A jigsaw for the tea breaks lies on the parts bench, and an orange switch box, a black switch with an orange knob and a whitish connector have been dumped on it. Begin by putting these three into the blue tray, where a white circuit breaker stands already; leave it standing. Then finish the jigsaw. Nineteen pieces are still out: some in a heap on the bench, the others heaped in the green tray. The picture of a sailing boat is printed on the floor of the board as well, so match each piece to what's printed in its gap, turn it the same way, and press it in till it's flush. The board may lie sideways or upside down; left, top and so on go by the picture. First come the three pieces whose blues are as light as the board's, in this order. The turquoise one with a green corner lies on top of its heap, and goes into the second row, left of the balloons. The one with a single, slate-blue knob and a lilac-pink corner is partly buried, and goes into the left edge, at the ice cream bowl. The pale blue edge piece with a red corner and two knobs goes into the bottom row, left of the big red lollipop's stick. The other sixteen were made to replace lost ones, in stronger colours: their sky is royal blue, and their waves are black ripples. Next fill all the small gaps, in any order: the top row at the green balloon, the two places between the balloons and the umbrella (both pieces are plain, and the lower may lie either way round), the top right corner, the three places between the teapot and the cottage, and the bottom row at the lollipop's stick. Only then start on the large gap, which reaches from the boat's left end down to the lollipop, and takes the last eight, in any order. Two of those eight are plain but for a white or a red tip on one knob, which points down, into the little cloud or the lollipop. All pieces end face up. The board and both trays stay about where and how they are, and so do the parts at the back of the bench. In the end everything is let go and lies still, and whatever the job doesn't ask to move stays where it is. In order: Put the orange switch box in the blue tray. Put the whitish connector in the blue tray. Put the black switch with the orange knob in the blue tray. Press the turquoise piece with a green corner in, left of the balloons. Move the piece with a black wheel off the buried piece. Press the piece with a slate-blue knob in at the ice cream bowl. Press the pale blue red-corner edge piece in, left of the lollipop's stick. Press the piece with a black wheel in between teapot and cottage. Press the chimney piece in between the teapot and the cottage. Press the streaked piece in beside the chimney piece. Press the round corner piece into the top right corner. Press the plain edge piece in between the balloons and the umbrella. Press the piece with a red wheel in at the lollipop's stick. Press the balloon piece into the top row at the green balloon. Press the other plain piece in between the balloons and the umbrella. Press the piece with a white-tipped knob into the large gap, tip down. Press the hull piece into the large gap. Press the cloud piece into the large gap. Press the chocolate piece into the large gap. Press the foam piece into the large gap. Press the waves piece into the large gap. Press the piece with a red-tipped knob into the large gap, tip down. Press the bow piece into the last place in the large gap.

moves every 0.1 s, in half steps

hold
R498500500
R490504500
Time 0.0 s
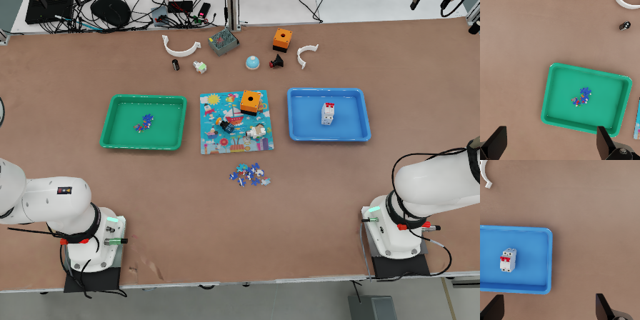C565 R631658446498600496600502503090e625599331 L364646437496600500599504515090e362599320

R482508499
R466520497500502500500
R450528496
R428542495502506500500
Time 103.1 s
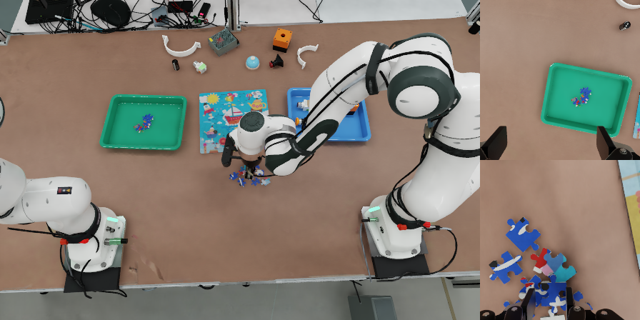C565 R500767360501600499517501599034e583619353 L364646437496600500599504515090e362599320

R496506506
R496506506
R496504508
R496502508
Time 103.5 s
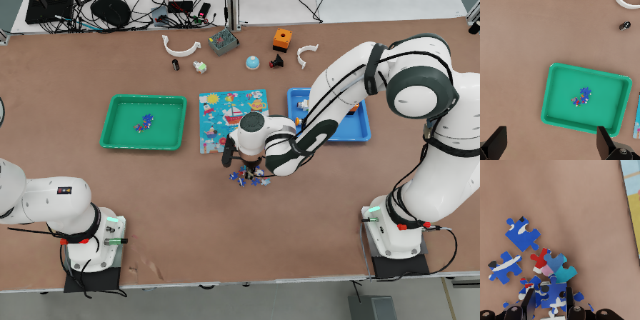C565 R500768360501600499517501599034e583620353 L364646437496600500599504515090e362599320

R494500508
R494500508
R494500508
R494500506
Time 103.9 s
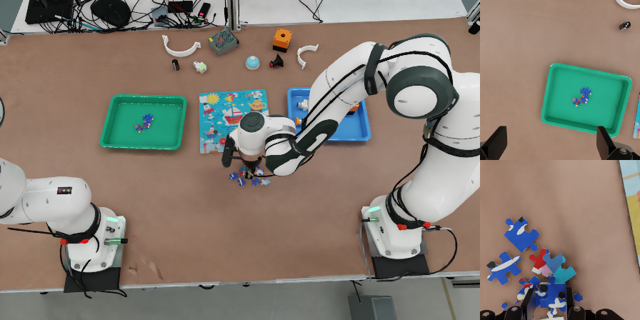C565 R500768360500600499516500599034e583620353 L364646437496600500599504515090e362599320

R496500504
R496502502
hold
hold
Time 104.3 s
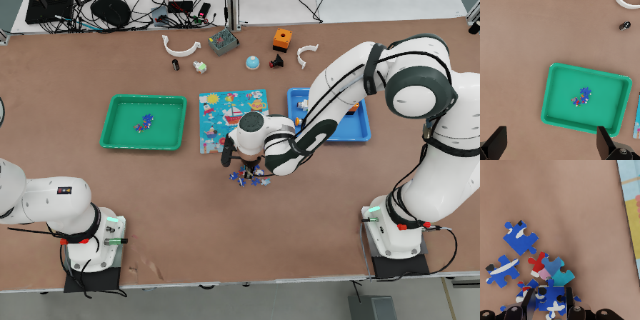C565 R499768361500600500516500599034e582620354 L364646437496600500599504515090e362599320

hold
hold
hold
hold
R504500500
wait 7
R502500500500500500482
R502500500500500500482
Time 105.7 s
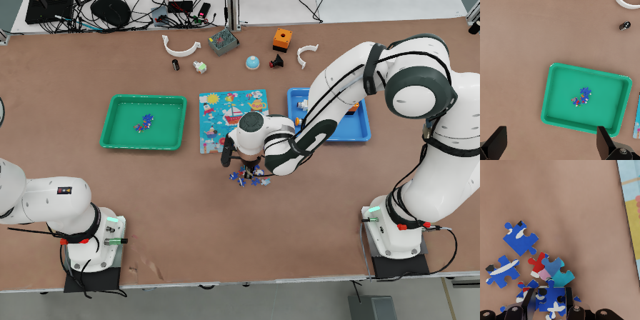C565 R499768361500600500516500599030e582620354 L364646437496600500599504515090e362599320

R502496500500500500483
R504496502500500500491
R504488502500500500491
R504482502500500500491
R504468502
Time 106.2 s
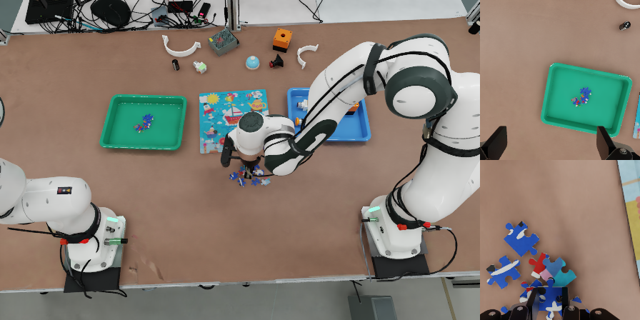C565 R499768361500600500516500599026e583620353 L364646437496600500599504515090e362599320

R504454500
R502440500
R498430500
R494428502
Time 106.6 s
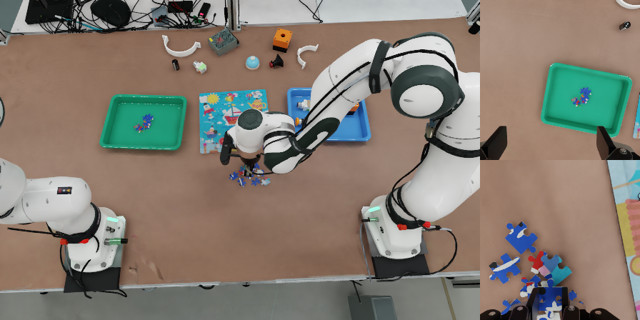C565 R499763362501600501516499599026e584618352 L364646437496600500599504515090e362599320

R490432504
R482448507
R474460511
R463480514
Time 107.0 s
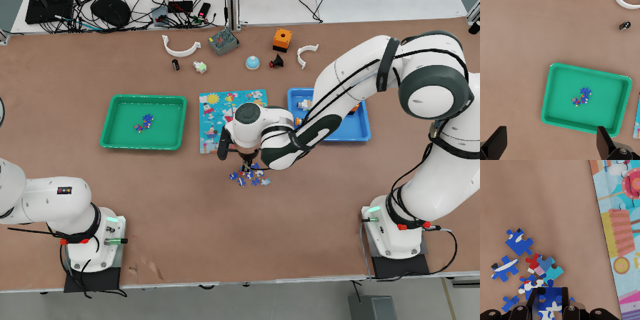C565 R497758364501600503516497599026e586616351 L364646437496600500599504515090e362599320

R453494516494500502490
R445512518492500502490
R439526519492500502490
R439536519492498504490
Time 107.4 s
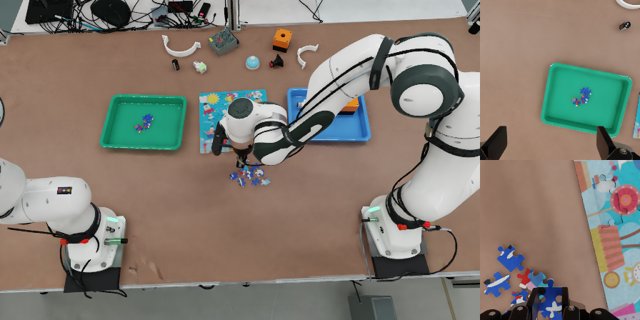C565 R492759368501600502518498598026e583620354 L364646437496600500599504515090e362599320

R441540519494496504490
R449538518496496502490
R455532516
R464522510
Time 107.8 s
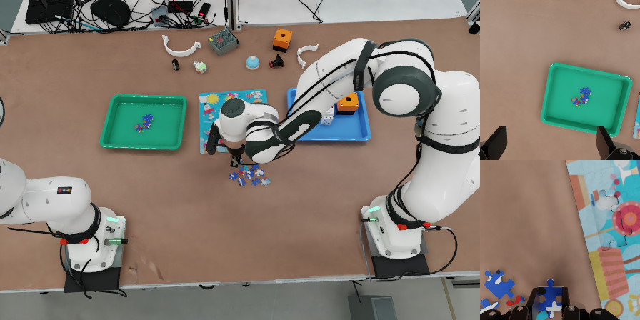C565 R487765370502600500518500598026e578626358 L364646437496600500599504515090e362599320

R472512507
R478508503
R484506503
R486504501
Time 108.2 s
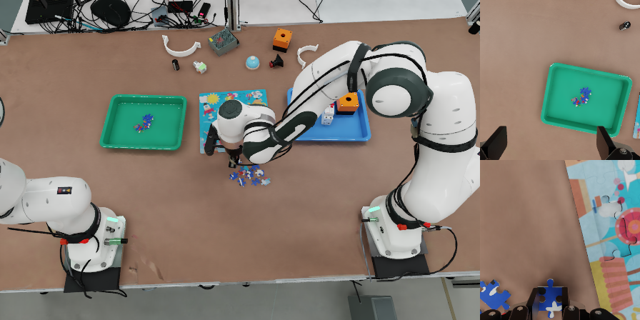C565 R486768371502600499517500598026e577629359 L364646437496600500599504515090e362599320

R486506501
R484504501
R482502501
R482500501
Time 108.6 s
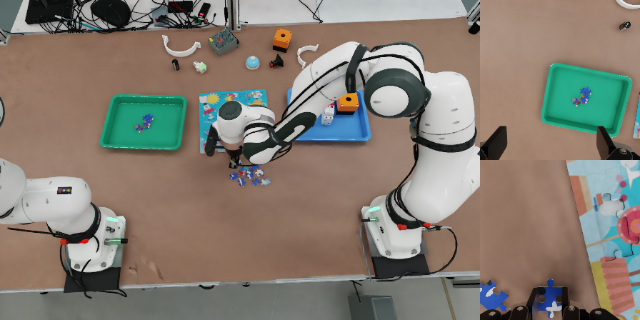C565 R486769371502600499517500599026e576629359 L364646437496600500599504515090e362599320

R482498501
R482498501
R482498501
R482498501
R484498499
R488498499
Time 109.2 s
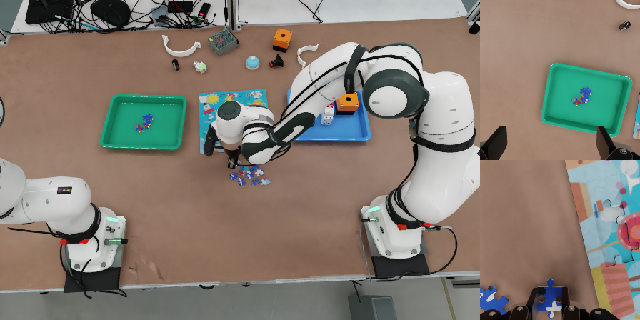C565 R484769371502600500517500599026e576630359 L364646437496600500599504515090e362599320

R492498500
hold
hold
hold
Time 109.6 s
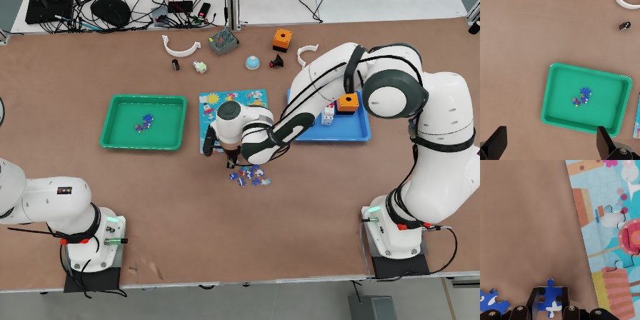C565 R483769371501600500516500599026e575630359 L364646437496600500599504515090e362599320

hold
hold
R502498500500500500514
R502498500500500500508
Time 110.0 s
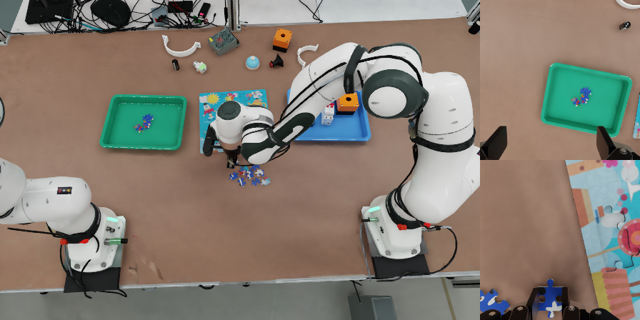C565 R483769371501600500516500599031e575630359 L364646437496600500599504515090e362599320

R502496500500500500508
R502492500
R504488498500502500500
R504484498
R508474496500514500500
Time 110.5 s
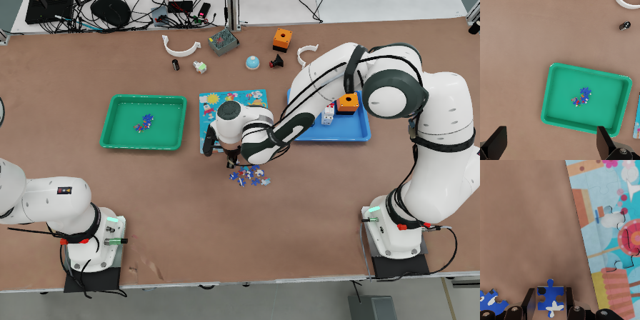C565 R483769371500600500516500599034e575630359 L364646437496600500599504515090e362599320

R510466492500522500500
R519458485500540500500
R527454477498554500500
R538456466498568500508
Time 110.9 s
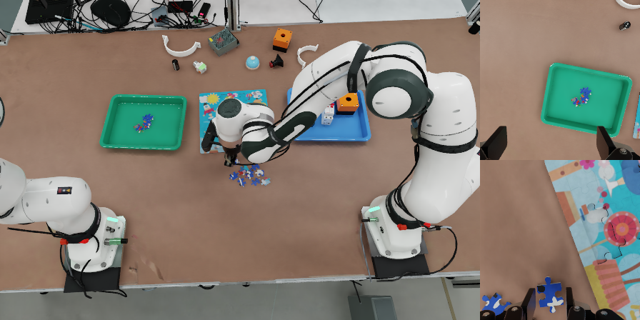C565 R483765371499600500532500595034e577627357 L364646437496600500599504515090e362599320

R544456460498578498508
R548464460498582498508
R548468460498586498500
R546480464498580500500
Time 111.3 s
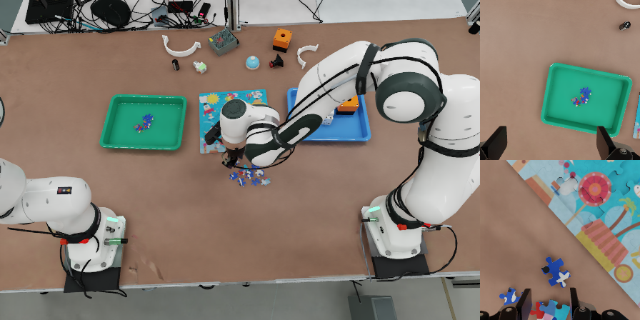C565 R487762367500600500565500576042e578622352 L364646437496600500599504515090e362599320

R546488466498576500500
R539500472498562500500
R535510474498552498500
R527516479498538498500
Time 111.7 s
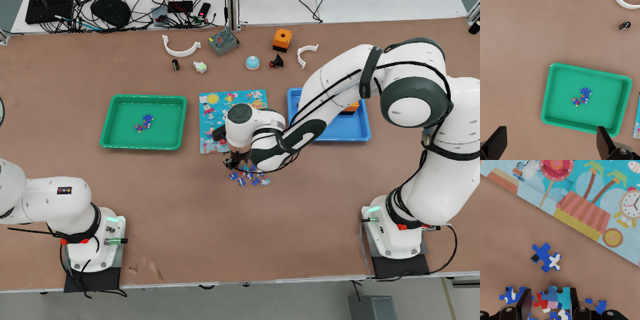C565 R490763365500600501582500557042e579620349 L364646437496600500599504515090e362599320

R521520481498528500500
R515518485498520500500
R513518487496514500500
R511512488496512500500
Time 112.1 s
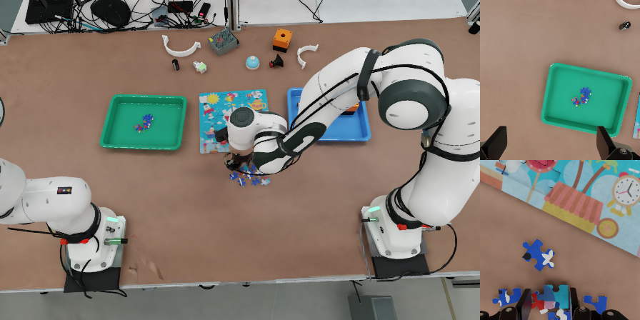C565 R492765364500600501586499551042e578620348 L364646437496600500599504515090e362599320

R509508488496510500500
R507506488496510500500
R507504486496510500500
R507504486498510500500
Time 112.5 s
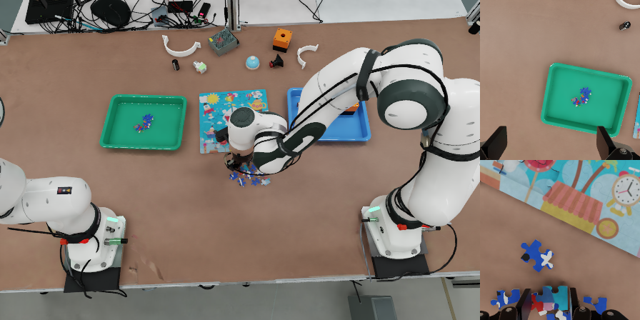C565 R492766364500600501587500550042e578621348 L364646437496600500599504515090e362599320

R507504486498510500500
R507502488498508500500
R504500490
R504498496
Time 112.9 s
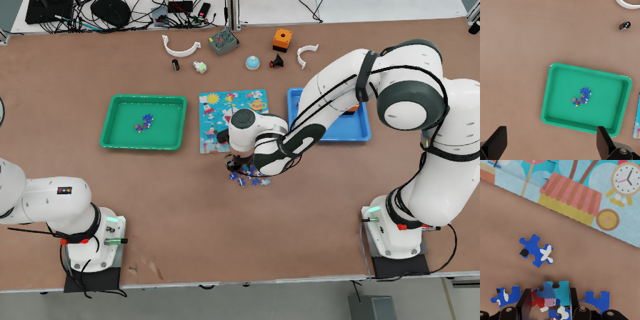C565 R492767362500600500588500547042e577621348 L364646437496600500599504515090e362599320

R502496500
R502496502
R502496502
R502496500
R502496500
R502496500
R502496500
R502496500
hold
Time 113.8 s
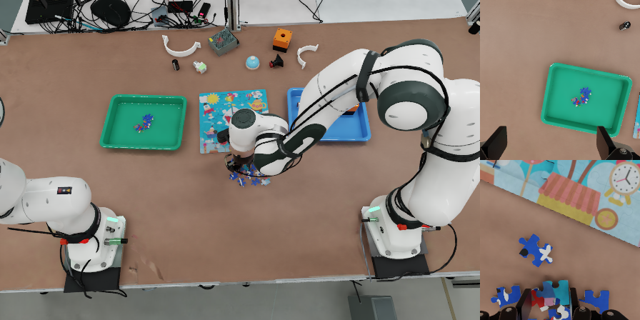C565 R493766363500600500589500546042e578620348 L364646437496600500599504515090e362599320

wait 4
R498502502498496500500
R498504502498492500500
R496506504498490500500
R496508504498488500500
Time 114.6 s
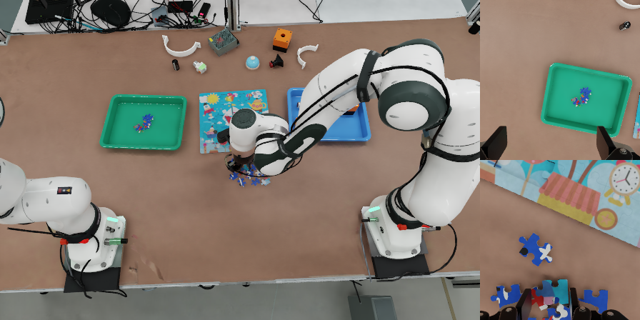C565 R493766362500600500588500548042e578620348 L364646437496600500599504515090e362599320

R494510504498490500500
R494512504498492500500
R494514504498494500500
R494516504
R496518504
R496520504
R496520504
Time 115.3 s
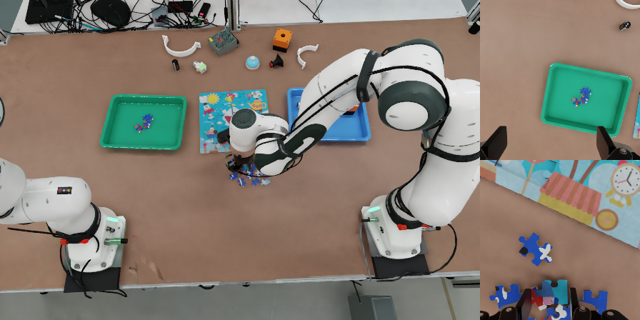C565 R493767363500600500587500549042e578620348 L364646437496600500599504515090e362599320

R496522502
R494520502
R494518504
R494516504
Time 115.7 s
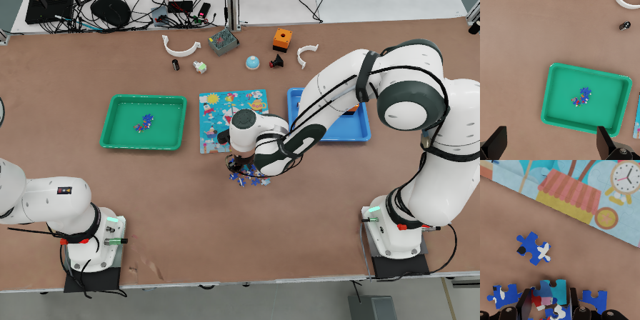C565 R493767362500600500587500549042e577621348 L364646437496600500599504515090e362599320

R492516504
R492514504
R492514504
R492510506
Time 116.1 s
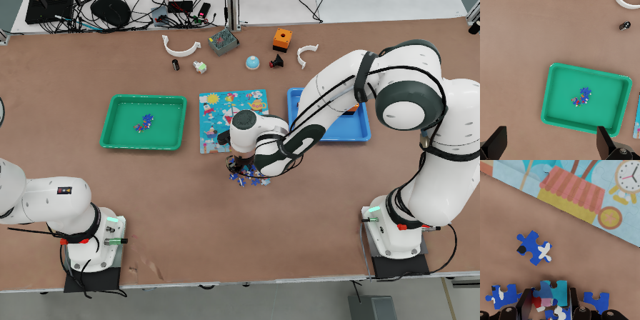C565 R493769362500600499587500550042e577621349 L364646437496600500599504515090e362599320

R492506506
R492502508
R496500506
R500500504
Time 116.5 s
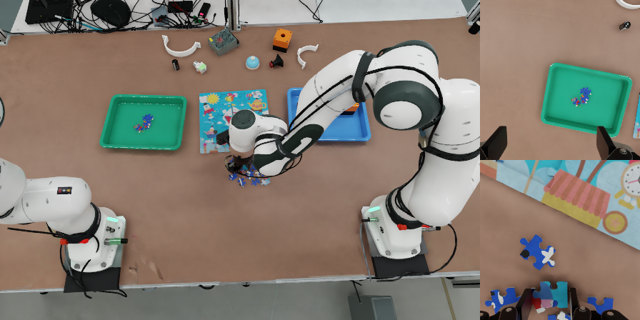C565 R492769363499600499586501551042e576622349 L364646437496600500599504515090e362599320

hold
hold
hold
hold
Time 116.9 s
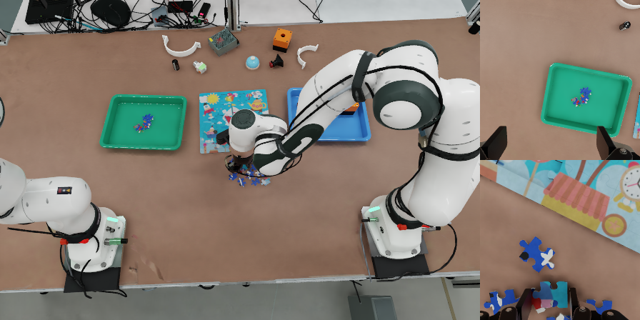C565 R492769363499600499586501551042e576622349 L364646437496600500599504515090e362599320

hold
hold
hold
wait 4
R502500498500502498482
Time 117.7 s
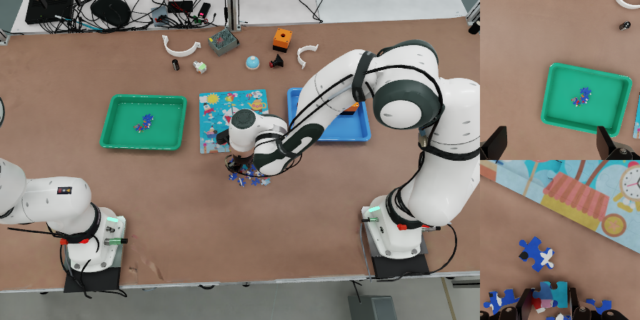C565 R492769363500600499586501551042e577622349 L364646437496600500599504515090e362599320

R502500498500502498482
R502498498502502498484
R504496502502502498491
R504490502502502498491
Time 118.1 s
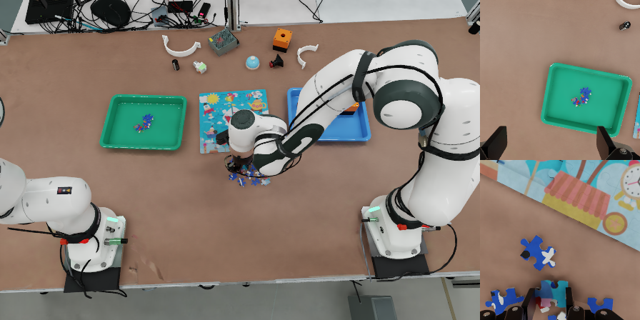C565 R492769363500600499586501551034e577622349 L364646437496600500599504515090e362599320

R504486502500502500491
R502476502500500500490
R502466502500498500490
R498454506502490500490
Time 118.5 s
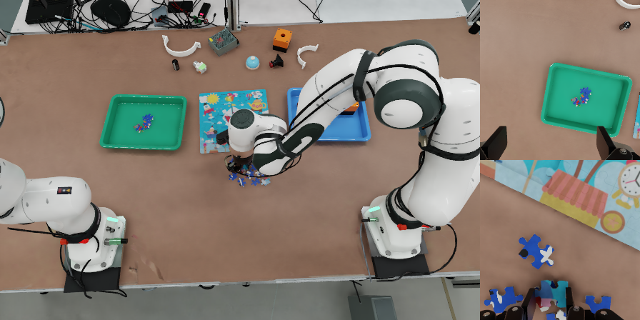C565 R493768363501600499586500551034e577622350 L364646437496600500599504515090e362599320

R491444512502484502490
R481442519502466502490
R475444527500454502490
R466452537500434502490
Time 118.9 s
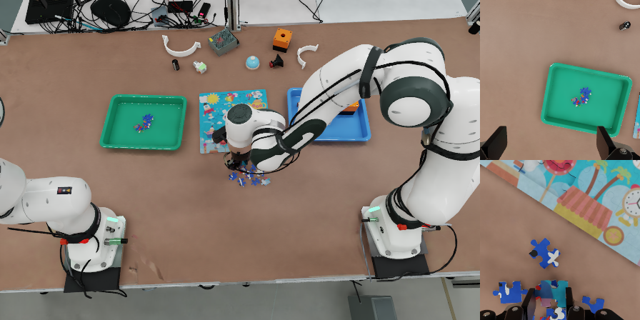C565 R491762365501600500577499563034e579620350 L364646437496600500599504515090e362599320

R458460542500422502490
R446472552500404502490
R434484555498392502490
R423496561496376502490
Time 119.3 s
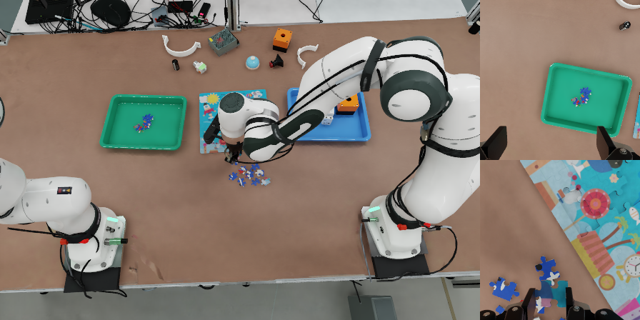C565 R487758371502600502546498589034e580621353 L364646437496600500599504515090e362599320

R415506564494368504490
R409512568494360504490
R405516570494356504490
R405518568494356502490
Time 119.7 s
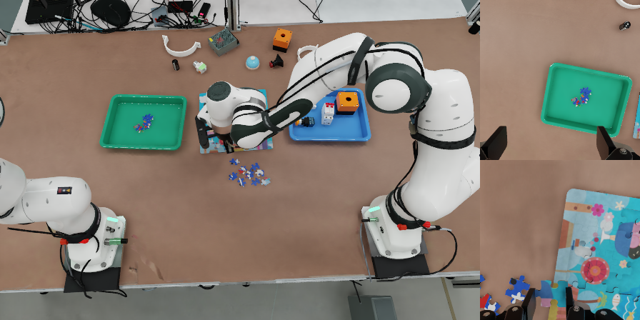C565 R476758383502600502468499595034e577632363 L364646437496600500599504515090e362599320

R405520566494358502490
R407522560494364502490
R409522556494370502490
R418522548494384504490
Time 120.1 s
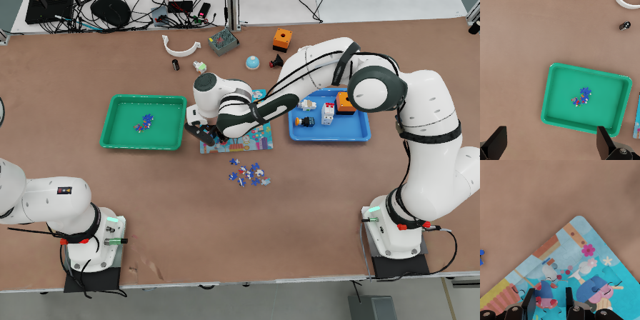C565 R466761394502600502415501553034e572645369 L364646437496600500599504515090e362599320

R424520543494394504490
R433518531496410504490
R439516523498422502490
R447512512498440502490
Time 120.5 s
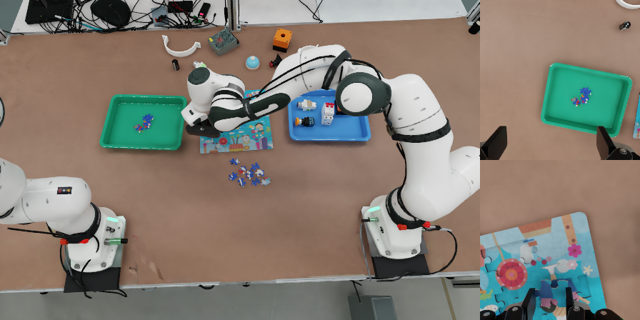C565 R460764401501600501401501512034e569656371 L364646437496600500599504515090e362599320

R454508502498454502490
R462504496498468502490
R468502493498478502490
R474498491498484502490
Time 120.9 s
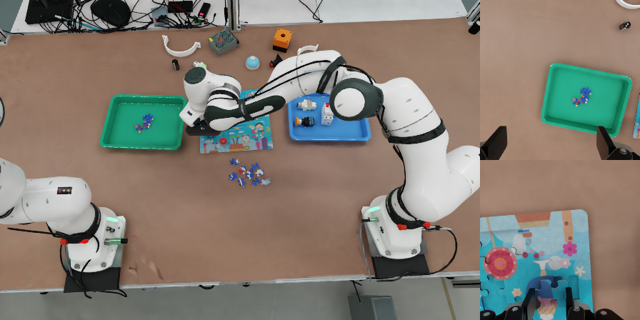C565 R458766403501600501400501499034e567660370 L364646437496600500599504515090e362599320

R477496487498488502490
R479496487498488502490
R479494485498490502490
R481496485498490502490
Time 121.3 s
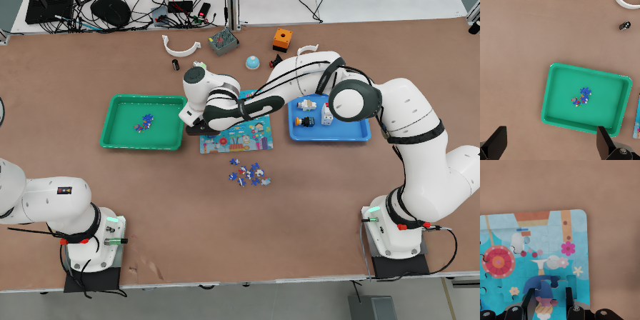C565 R457766402501600500400501497034e566661370 L364646437496600500599504515090e362599320

R483496487498492502490
R488498489
R494500496
hold
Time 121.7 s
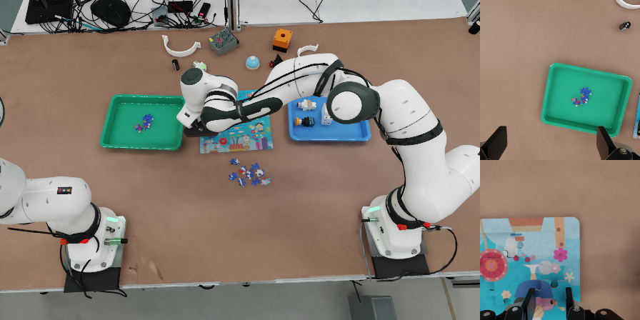C565 R455765401501600500400501494034e565662369 L364646437496600500599504515090e362599320

hold
hold
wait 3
R502502500500498500490
R502506504
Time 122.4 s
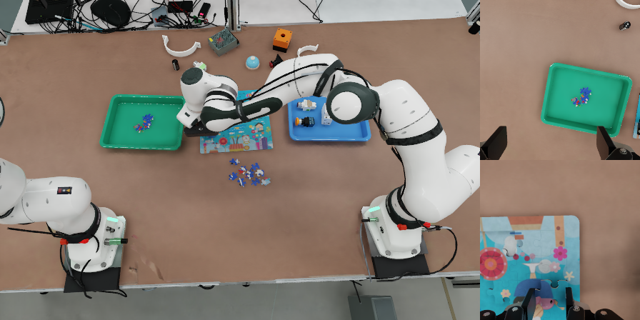C565 R455766401501600500400501494034e565662369 L364646437496600500599504515090e362599320

R500508506500496500490
R500512508
R500512510
R500512508500498500490
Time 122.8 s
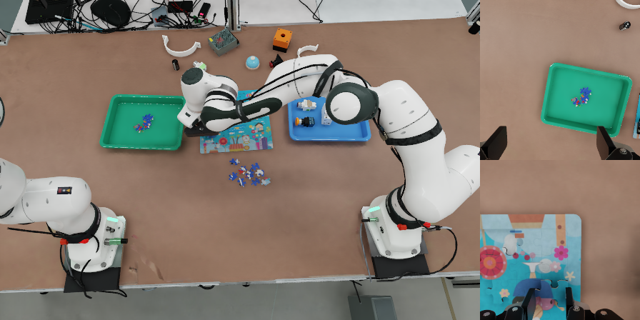C565 R455767402501600500400501492034e565663369 L364646437496600500599504515090e362599320

R500510506
R500508506
R498506504
R498504504
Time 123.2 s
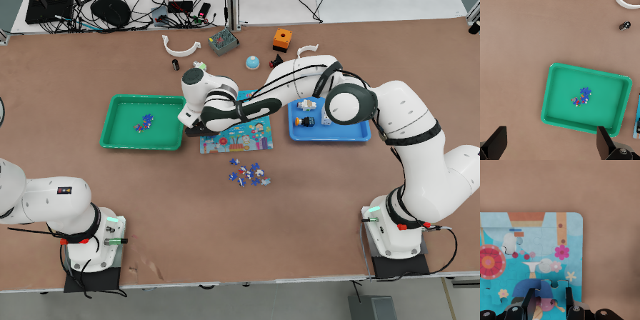C565 R455768402501600499400501492034e564664369 L364646437496600500599504515090e362599320

R498504504
R498502502
R498502502
hold
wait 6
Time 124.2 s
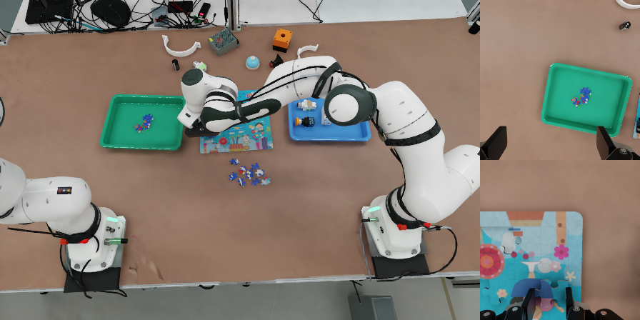C565 R455768402501600500400501492034e564664369 L364646437496600500599504515090e362599320

hold
hold
hold
R500500502
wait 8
R500500500500500502514
R500500500500498502507
R500500500500498500507
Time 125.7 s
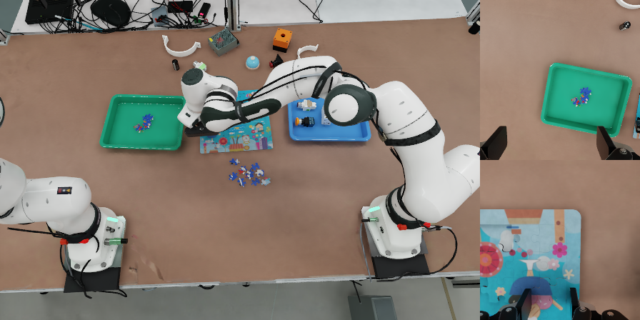C565 R454768403500600500400500491042e564664369 L364646437496600500599504515090e362599320

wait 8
R502496500
R502492500
R502490498
R502486498
R502486498
R502484498
R502486498500500500465
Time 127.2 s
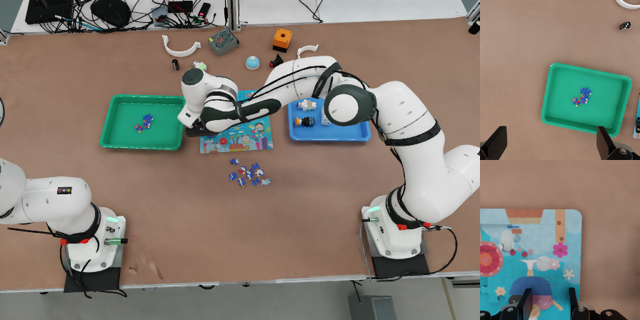C565 R454768403500600500400500491040e564664369 L364646437496600500599504515090e362599320

R502486498500500500465
R502488498500500500466
R502492498500500500482
R504496498
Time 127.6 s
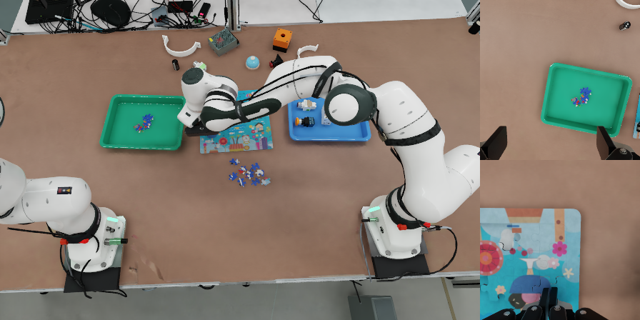C565 R454768403500600500400500491005e564664369 L364646437496600500599504515090e362599320

R504500498
R504502496
R504506496
R504506496
R504508496
R504508496
R504508496
R502508496
R502508498
R502506498
R502504498
R502504500
R502504500
R502504500
R502504500
R502504500
R502504500
R502504500
R502504500
R502504500
R502498500
R500490500
R502488498
R502486498500502500495
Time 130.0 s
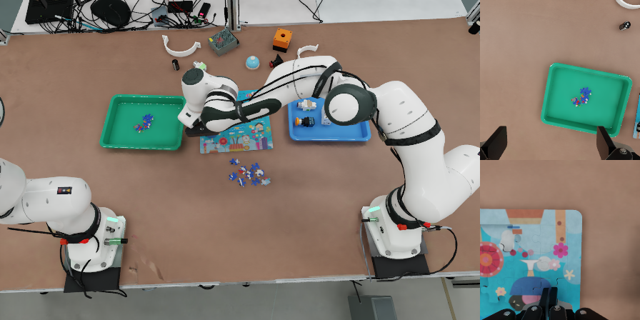C565 R454768403500600500400500491005e564664369 L364646437496600500599504515090e362599320

R506480494500508500514
R510476490500512498500
R519470483500524500500
R525466475500534500491
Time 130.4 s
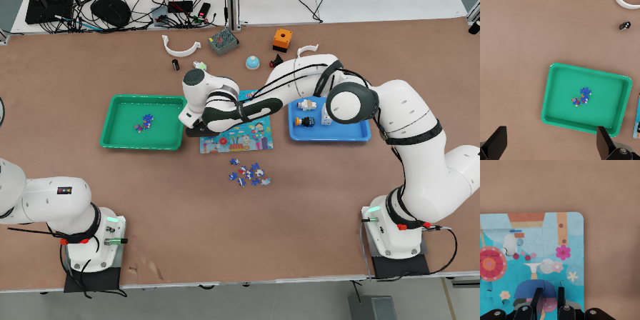C565 R456768402500600500400500496019e566662370 L364646437496600500599504515090e362599320

R538460464500548500486
R548454456500558500487
R563450443500572500528
R573448435498582500529
